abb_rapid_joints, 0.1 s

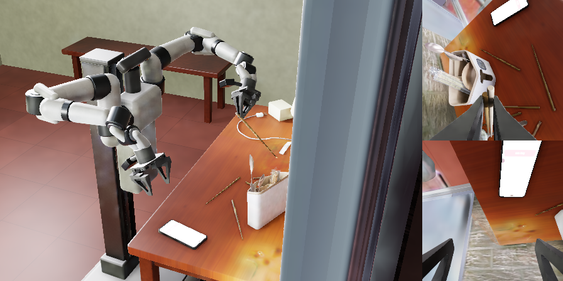R joints -104 107 -87 -124 -51 -57 -37, 319 -334 208, 42 -7 -91, 18 98 0, 80. L joints -84 75 -66 -114 36 -17 -59, 435 71 299, 11 -74 -67, -76 37 -53, 10. Torso joints 480. Base. Camera 1041 -1510 1133, -36 79 -49, 91 42 0
T_ROB_R: MoveAbsJ [-104.1,106.5,-86.6,-124.0,-50.7,-57.2,-37.3], vmax, fine, tool0;
T_ROB_R: g_MoveTo 80.3;
T_ROB_L: MoveAbsJ [-84.4,74.8,-65.8,-114.3,36.5,-17.0,-58.5], vmax, fine, tool0;
T_ROB_L: g_MoveTo 9.9;
Set_torso [480.0];
Set_base [0.0,0.0,0.0];

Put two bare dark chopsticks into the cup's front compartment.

T_ROB_R: g_MoveTo 80.5;
T_ROB_L: MoveAbsJ [-85.8,71.9,-64.1,-112.5,47.7,-7.8,-57.2], vmax, fine, tool0;
T_ROB_L: g_MoveTo 0.0;
